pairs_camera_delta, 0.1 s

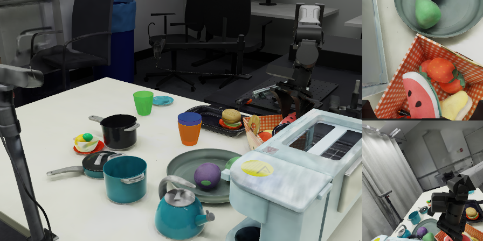R 333 -3 1194, -34 94 5, -62 -26 74, 44. Camera 614, 0 -91 -41

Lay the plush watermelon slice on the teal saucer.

position x=+0 y=+3 z=+1 rotation rx=+0.8 ry=+0.0 rz=-0.3 grip=-14
